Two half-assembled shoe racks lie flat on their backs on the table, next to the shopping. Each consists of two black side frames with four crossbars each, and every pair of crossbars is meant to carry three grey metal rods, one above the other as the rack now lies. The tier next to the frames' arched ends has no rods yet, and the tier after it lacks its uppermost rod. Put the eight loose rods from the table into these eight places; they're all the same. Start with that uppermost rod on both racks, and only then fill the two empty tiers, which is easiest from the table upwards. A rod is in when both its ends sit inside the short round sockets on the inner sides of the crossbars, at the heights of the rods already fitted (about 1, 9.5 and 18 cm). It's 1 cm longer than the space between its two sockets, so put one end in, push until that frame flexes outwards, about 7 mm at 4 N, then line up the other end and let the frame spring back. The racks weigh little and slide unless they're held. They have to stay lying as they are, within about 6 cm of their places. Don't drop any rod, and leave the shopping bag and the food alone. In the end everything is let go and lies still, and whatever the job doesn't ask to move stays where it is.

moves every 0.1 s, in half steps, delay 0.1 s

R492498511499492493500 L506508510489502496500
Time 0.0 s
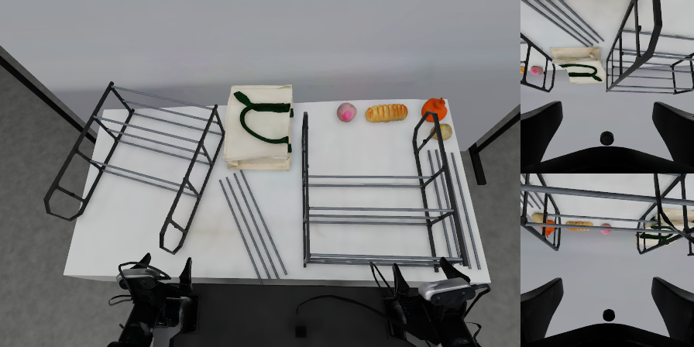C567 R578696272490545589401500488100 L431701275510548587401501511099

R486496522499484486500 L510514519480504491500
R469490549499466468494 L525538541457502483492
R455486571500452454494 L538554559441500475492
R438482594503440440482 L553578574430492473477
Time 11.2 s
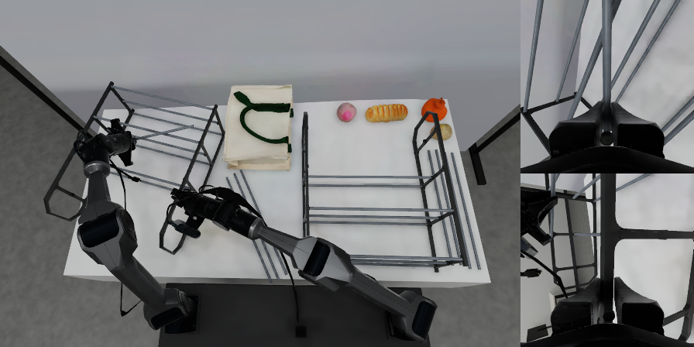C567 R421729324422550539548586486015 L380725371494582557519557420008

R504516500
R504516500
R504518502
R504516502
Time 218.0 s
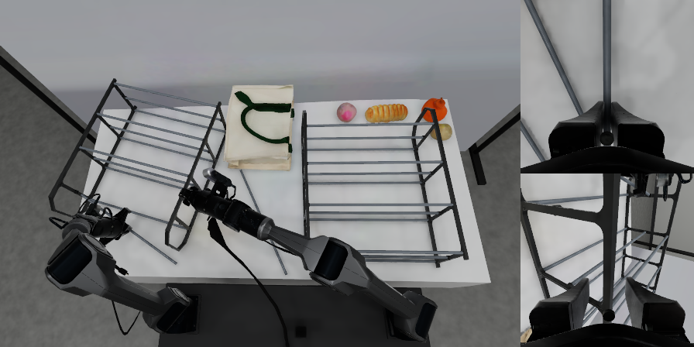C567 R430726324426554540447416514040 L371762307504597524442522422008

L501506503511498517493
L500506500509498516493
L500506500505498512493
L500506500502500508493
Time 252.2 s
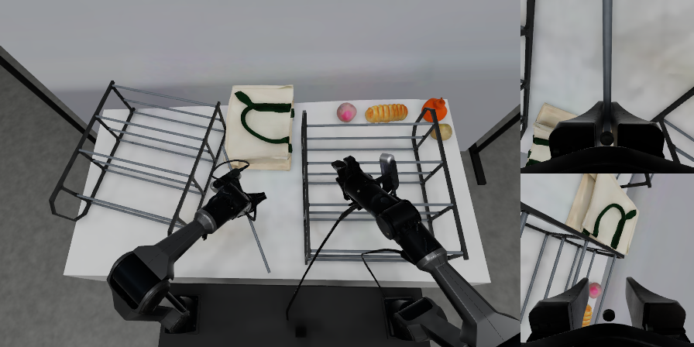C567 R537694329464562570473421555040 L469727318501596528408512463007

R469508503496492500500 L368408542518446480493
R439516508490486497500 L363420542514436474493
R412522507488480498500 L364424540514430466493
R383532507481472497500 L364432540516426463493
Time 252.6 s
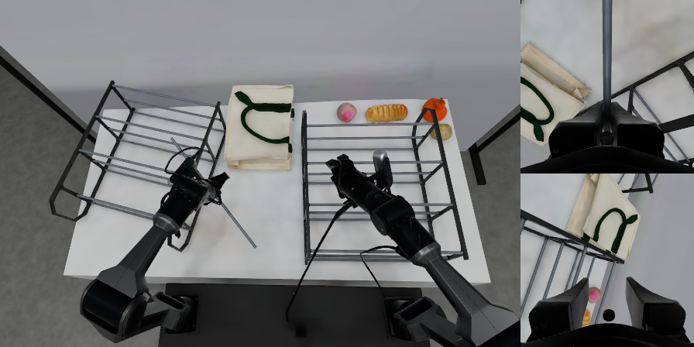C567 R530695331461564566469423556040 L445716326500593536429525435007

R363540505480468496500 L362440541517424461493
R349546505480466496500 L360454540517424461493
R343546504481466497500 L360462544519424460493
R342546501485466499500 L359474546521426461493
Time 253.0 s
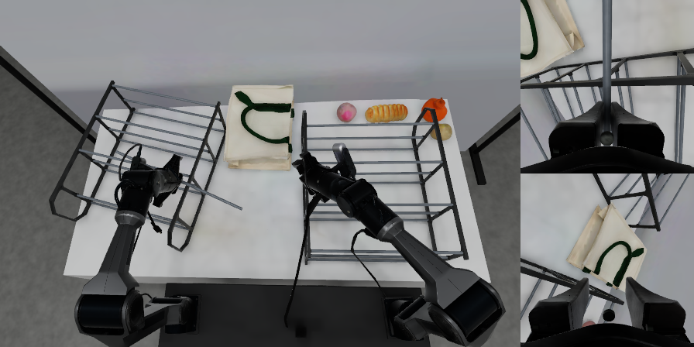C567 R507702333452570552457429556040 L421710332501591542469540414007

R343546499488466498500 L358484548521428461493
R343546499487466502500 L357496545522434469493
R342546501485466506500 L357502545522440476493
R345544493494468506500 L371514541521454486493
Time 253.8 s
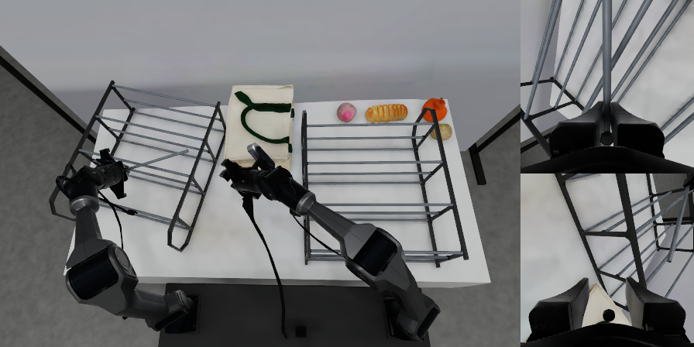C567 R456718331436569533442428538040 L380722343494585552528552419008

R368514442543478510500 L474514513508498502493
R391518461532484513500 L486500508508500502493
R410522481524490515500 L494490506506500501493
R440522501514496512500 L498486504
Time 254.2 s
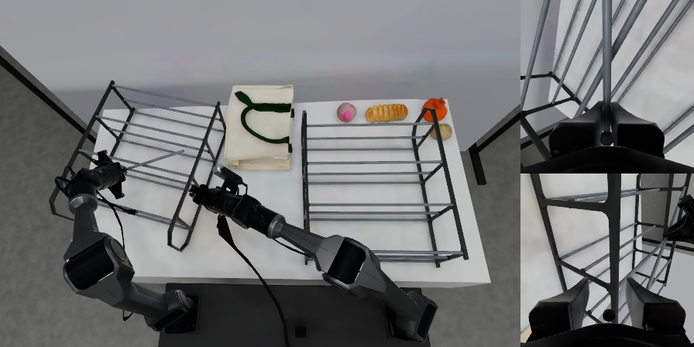C567 R438722322429560538442420518040 L377725344493584554528553420008

R459518509508498511500 L502486501
R477506508505500507500 L502484501
R486496504504500505500 L501484503
R491490500 L501484503
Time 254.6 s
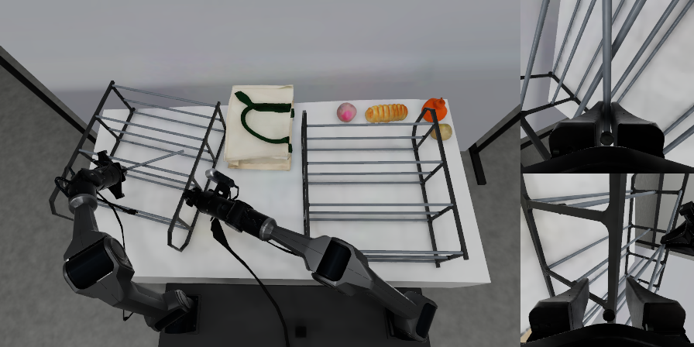C567 R432727324427555540445417514040 L377726344493584554528553420008

R493488496 L502486501
R495492497 L500488500
R496494495 L500492500
R495494497
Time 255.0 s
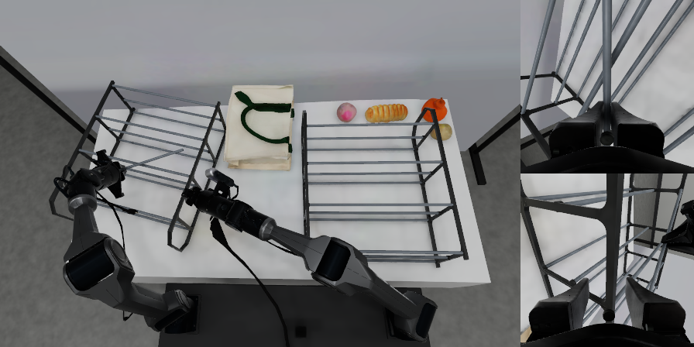C567 R432726324427554541446417513040 L377724345493583555528555421008

R496494498
R498496499
hold
hold
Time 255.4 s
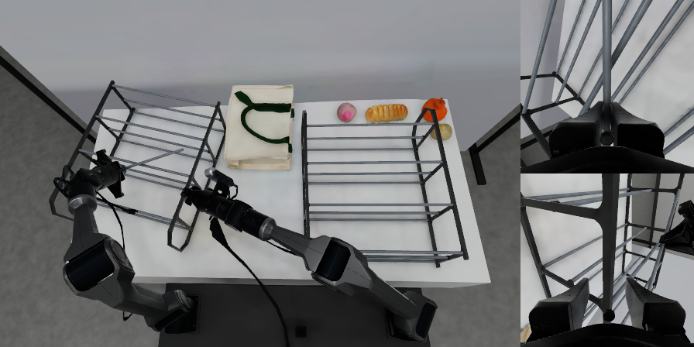C567 R432726324426554541446417513040 L377724345493583555528555421008

hold
R487512507500500504500 L498502495500502500493
R472522514501500507500 L498504492502504501493
R465526518502500508500 L498506487502508501493
R468528517501500507500 L499508486501508503493
R481518510 L498506487499508502493
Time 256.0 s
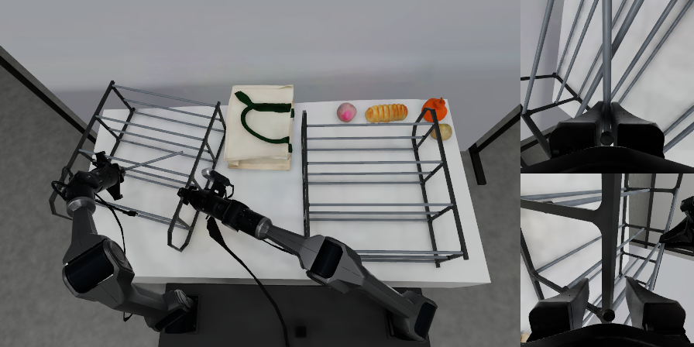C567 R427729326424551541449415511040 L376724343494583556525555421008

R491506504 L498506487500508500493
R497498501499500502460 L499504493
R497496501499500502460 L503504495
R497496501499500502475 L506504497
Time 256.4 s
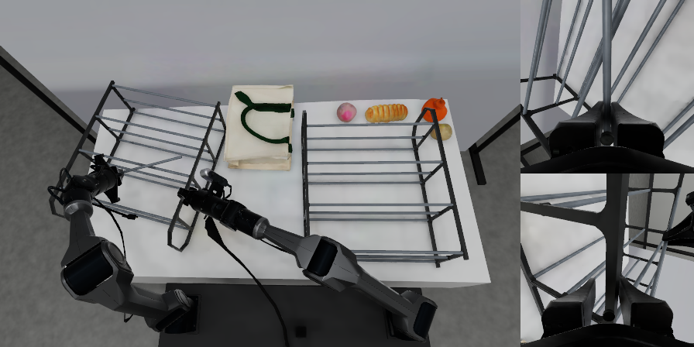C567 R425730327424550541450414512020 L375724342495582557523556421008

R500504500500500500487 L506504497
R502504501501500498487 L506504497
R502502501501500498487 L506504497
R503506499 L504502497
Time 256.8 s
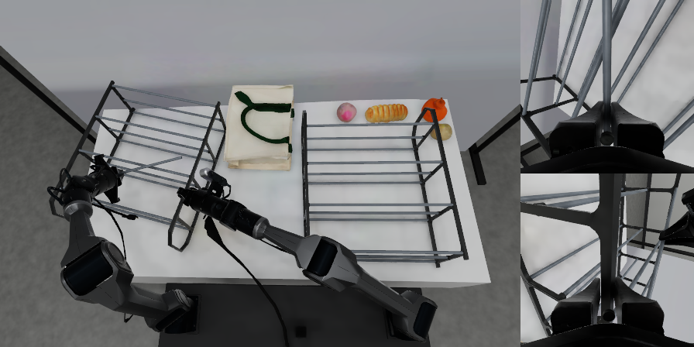C567 R425730327423549541451414512015 L375725341495582557522556420008

R503508499
R503512499
R503514499
R504516500
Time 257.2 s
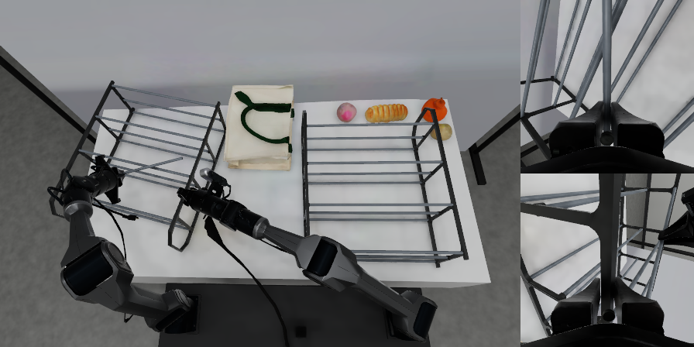C567 R425730327423549541451413512015 L376725341496583556523555420008

R505518498
R505518498
R505518498
R505518498
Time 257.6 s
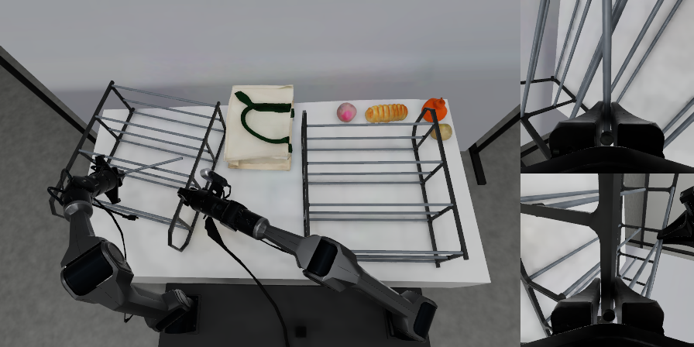C567 R425730327423548541452413512015 L376725341496583556523555420008

R505518498
R505516498
R504516500
R503516499
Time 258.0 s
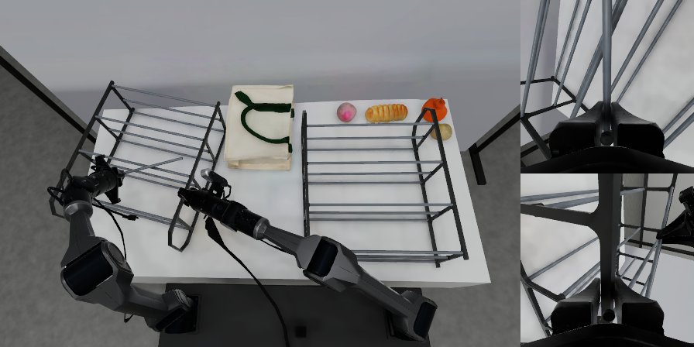C567 R425730327422547542453413511015 L376725341496583556523555420008

R503514499
R503514499
R503514499
R503512499
R503512499
R503512499
R503512499
R503510499
R503508499
R503508499
R503506499
R501506498
R502506501
R502506501
R502506501
R502506501
R502506501
R502506501
R500504500
R500504500
R500504500
R500504500
R501504498
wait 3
R500504500 L498500499
L495498497501498503493
L493498496
L490500497
L486502497499500502493
R502504501 L484502496499502502493
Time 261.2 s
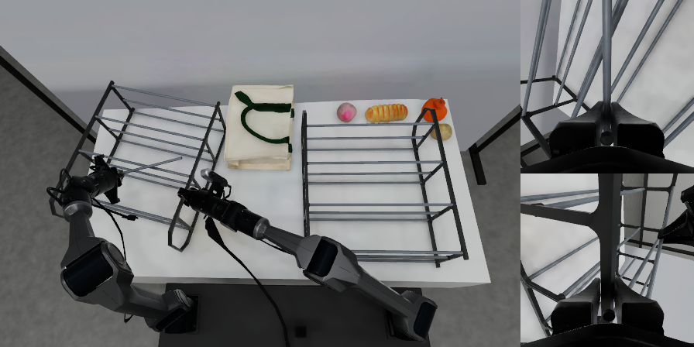C567 R425730327422547542453413511015 L375724341495582557522556420008

L486502497500504500493
R502504501 L489506496500504500493
L490508497501508503493
R502504501 L492508498500510504493
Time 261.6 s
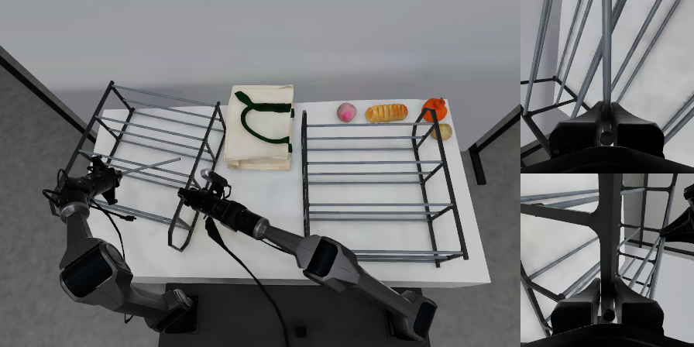C567 R425730327422547542453413511015 L375723340498582557521556420008

R502504501 L493510496500512504493
R502504501 L493510496499514506493
R503504499 L491508491501514507493
L492506486501514507493
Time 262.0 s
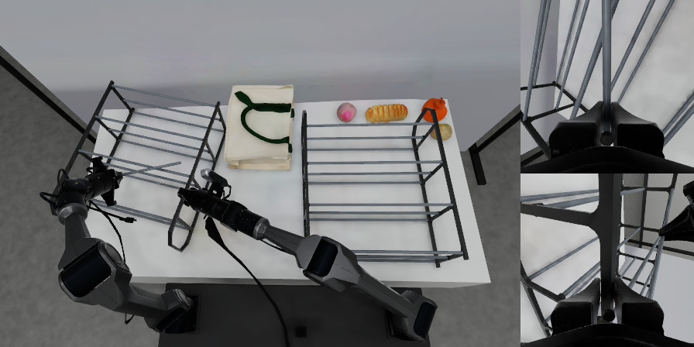C567 R425730327422547542453413511015 L375724339501582557517556419007

R502504501 L488506480501516507493
R502504501 L488506475501518507493
R503504499 L490504481501514507493
R503504499 L491504491501508507493
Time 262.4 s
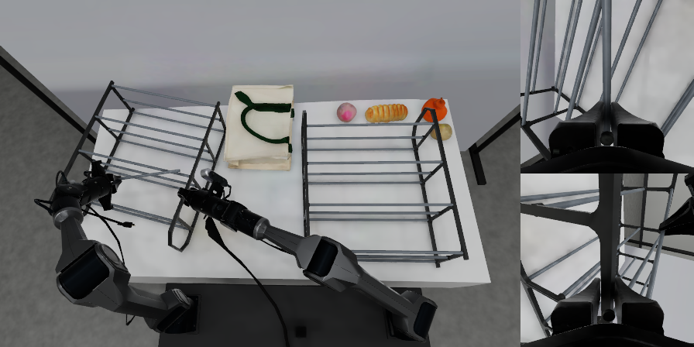C567 R425730327422547542453413511015 L374725336505582557511557418007

R502504501 L490504497501504507493
R502504501 L491502500501502507493
R503504499 L491502500502502505493
R503504499 L491502500502502505493
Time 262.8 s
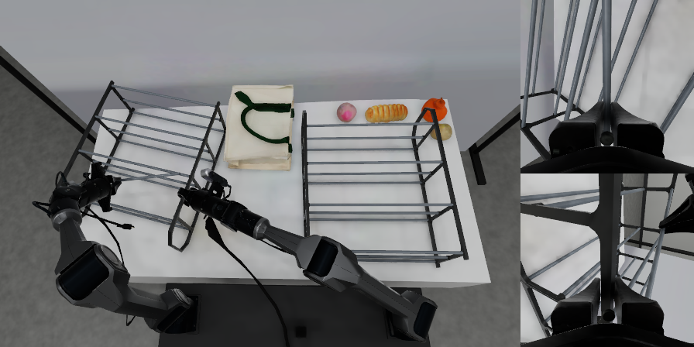C567 R425730327422547542453412511015 L375725336506582557510557418007

R502504501 L491502500502502505493
R502504501 L491500500
R502504501 L490500501
R502504501 L492498502
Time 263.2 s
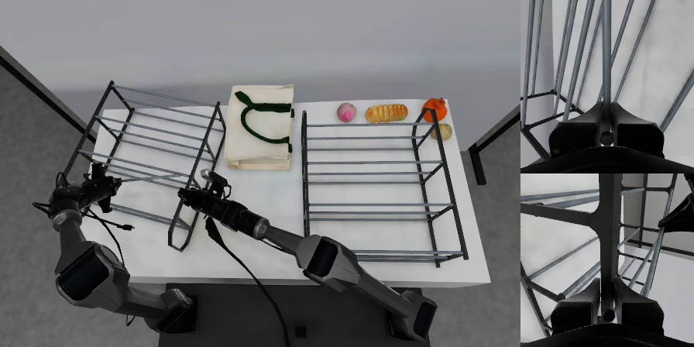C567 R425730327422547542453412511015 L375725335506582557509557418007

R503504499 L492498502
R502504501 L492498502
R502504501 L492498502
R502504501 L492498502
L495498502
R502504501 L495498502
L495498502
L495498502
L495498502
R502504501 L496498500
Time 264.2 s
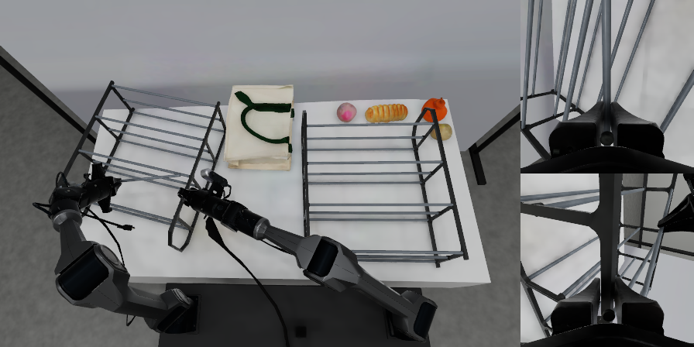C567 R425730327422547542453412511015 L374725335505582557508557418007

L497498501
hold
L497496501
R502504501
R503504499
R503504499
R502504501 L497500489501508498493
R502504501 L495504477502516496493
R502504501 L494504465503520499493
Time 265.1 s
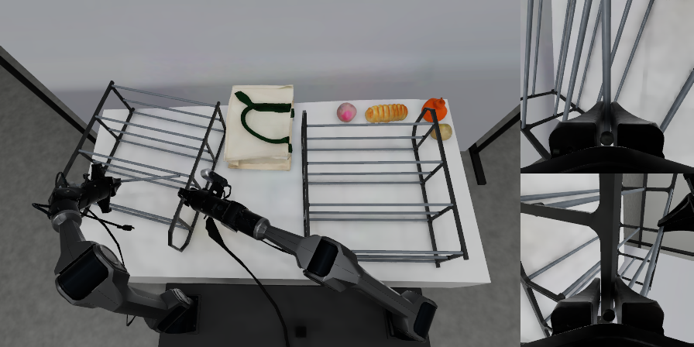C567 R425730327422547542453412511015 L373726334507581558506557418007

R502506501 L494506460503522499493
R502506501497502496490 L496508461502522501493
R504506502 L496510461502522501493
R504506500 L499510465502520501493
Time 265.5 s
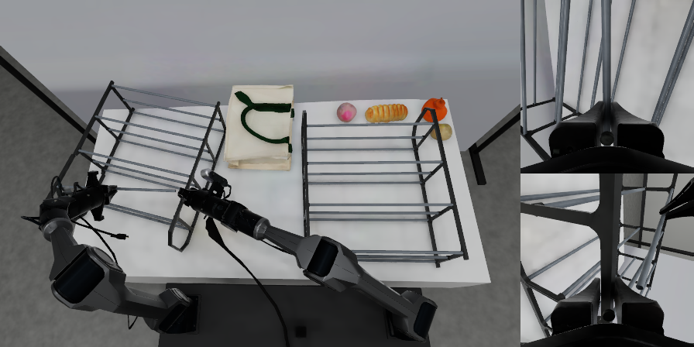C567 R425730327422547542453412511015 L371726328513581558494559419007

R504506500 L500510466504518502493
R504506500 L501510473504514502493
R504506500 L503510481503510499493
R504506500 L504504489
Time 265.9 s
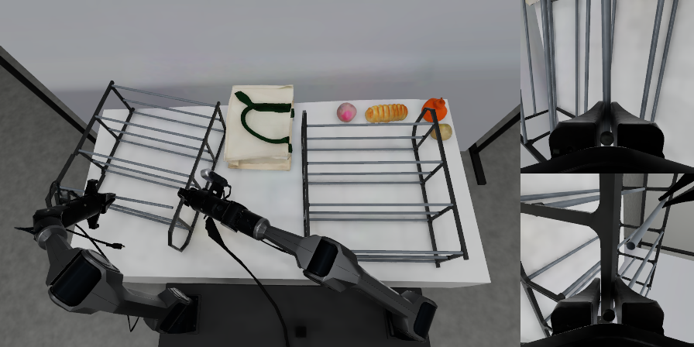C567 R425730327422547542453412511015 L371728323516580557484559421007

R504506502 L505502496
R504506500 L507500499
R504506500 L506500501
R503506499 L506500501503498495493
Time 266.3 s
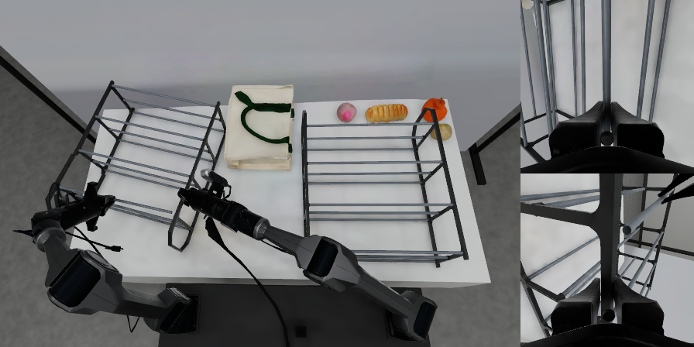C567 R425730327422547542453412511015 L370728322517581557483559421007

R504506502 L508500502503498495493
R504506500 L508500502
R504506500 L506500501
R504506500 L506500501
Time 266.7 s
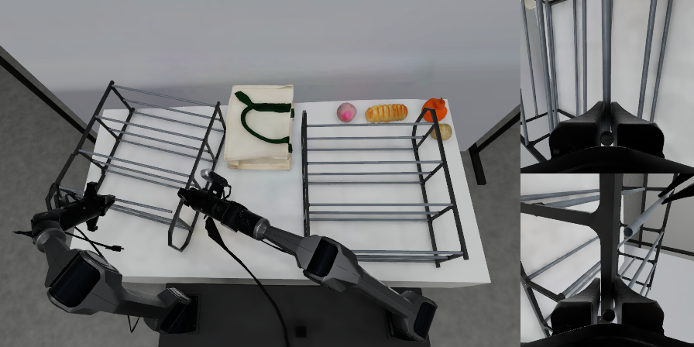C567 R425730327422547542453412511015 L370728322517580558484560422007

R504506500 L505502498
R504508502 L505502498
R504506502 L505502498
R504506500 L505502498
R504506500 L505502498
R504506500 L505500498
R504506502 L504500500
R504506500 L503500499
R503506499 L503502499
R504506502
R504506500
R504506500
R504506502
R504506502 L507502495
R504506500 L514504492499502502493
R504506500 L512506491
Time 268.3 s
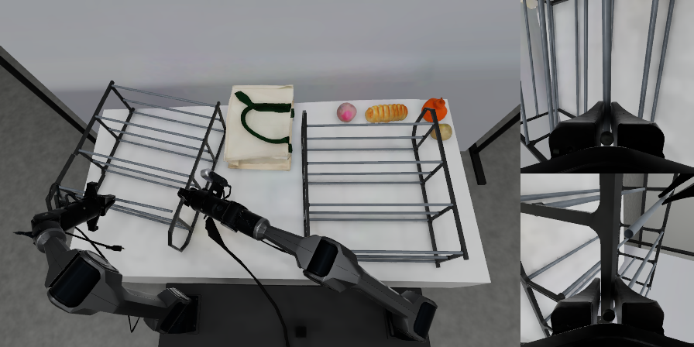C567 R425730327422547542453412511015 L371728322517579558484561422007

R504506502 L507508492499504502493
R504506502 L500506496
R504506500 L498506495
R503504499 L503506495
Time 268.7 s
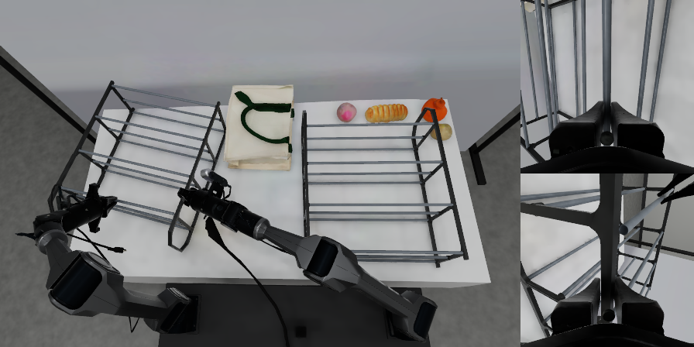C567 R425730327422547542453412511015 L372728321517580558483561422007

R502504501498500499490 L506506494
L506508494
R503504499 L505508496499504502493
R502504501 L505510496
R502504501 L503510495
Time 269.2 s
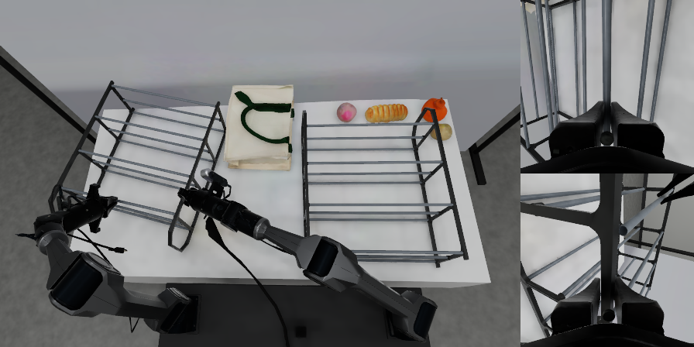C567 R425730327422547542453412510015 L373728321517579558483561422007

L503510495
L503512495
L503512495
L503510495
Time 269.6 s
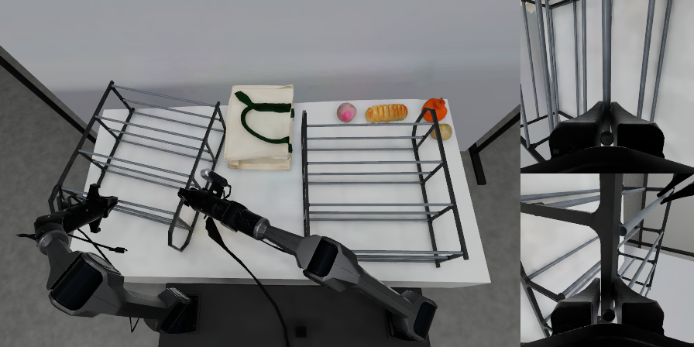C567 R425730327422547542453412510015 L373728321517579559483561423007

L502510496
L502510496
L502508496
L502508496
L504508497
L504506497
L502506496
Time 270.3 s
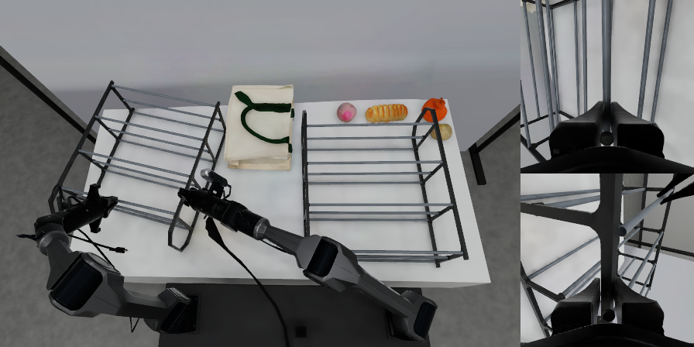C567 R425730327422547542453412510015 L373728321517579559483562423007

L502506496
L502506496
L502506496
L501506498
L501504498
L501504498
L501504498
L501504498
L501504498
L501504498
L503504499
L503504499
hold
L499504497
L498504499
L498504499
L496502498
L496502498
L496504500
L498502499
hold
L501502498
R501502498 L501504498
L504504497
L504504497
L504504497
L504504497
L504504497
L504504497
L504504497
L504502497
L504502497
L504504497
L504504497
L504502497
L504502497
L504504497
L504504497
R502504501 L501502498
R502504501 L496502498
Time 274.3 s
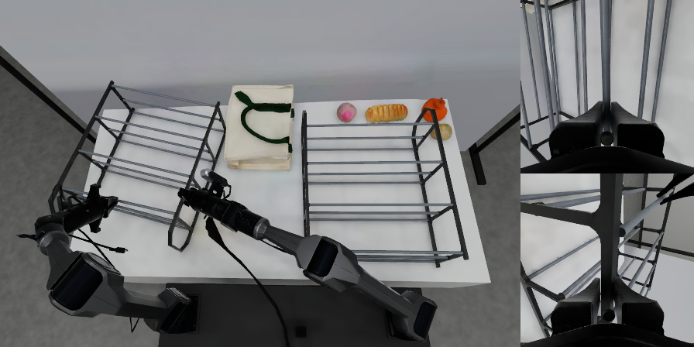C567 R425730327422547542453412510015 L373729322517579559481561423007

R502504501 L496502500
R503506499 L493502501
R503506499 L493502501
R502506501 L493502501
R502506501 L494502499
R503504499 L496502500
R503504499 L496502498
L499502497
R500504500 L499502497
L500502496
L500502496
L500502496
L500502496
L500502496
L500502496
L500502496
L500502496
L500502496
L500502496
L500502496
L500502496
L500502496
L500502496
R502504501 L496502498
R502504501 L496502500
R503506499 L493500501
R502506501 L492500502
R502506501 L492500502
R502506501 L490500501
R502506501 L490500501
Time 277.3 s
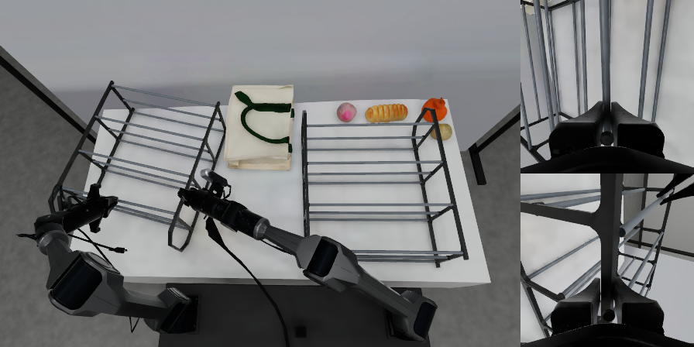C567 R425730327422547542453413510015 L373729322518579559481561423008

R502506501 L490500501
R502506501 L491502500
R502504501 L491502500
R502504501 L491502500
R502506501 L491502500
R502506501 L489502499
R502504501 L491502500
R502506501 L491502500
R502506501 L491502500
R502504501 L491502500
R502506501 L489502499
R502506501 L491502500
R502504501 L491502500
R502504501 L489502499
R502506501 L491502500
R502506501 L491502500
R502506501 L492500502
R502504501 L493498505501494498493
R502504501 L493496508501492498493
R502504501 L493492508499492497493
R502504501 L493492510499490497493
R502504501 L493490510500490496493
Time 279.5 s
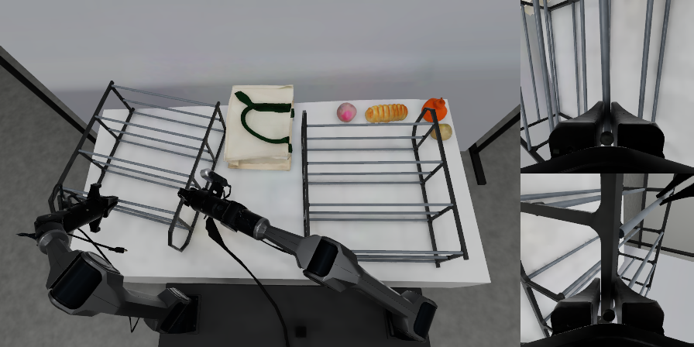C567 R425730327422547542453413510015 L373729322518579558481561423008

R502504501 L493490510502492496493
R502504501 L493490508502492496493
R502504501 L493492505502494496493
R502504501 L492492502502494496493
R502504501 L491494500501496498493
R502504501 L489496499503498499493
R502504501 L490496497
R502504501 L490496497
